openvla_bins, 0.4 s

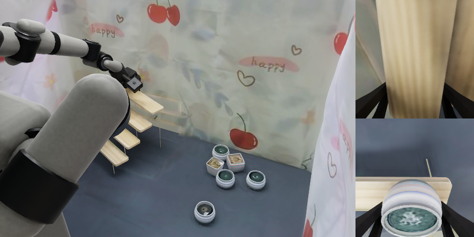R -293 64 1163, 11 75 66, -67 -43 60, 63. L -176 -89 1199, 31 66 68, -70 65 -31, 62. Camera 818, 0 -81 -58

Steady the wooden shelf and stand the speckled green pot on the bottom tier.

129 128 128 130 129 128 220 128 128 128 128 128 128 160
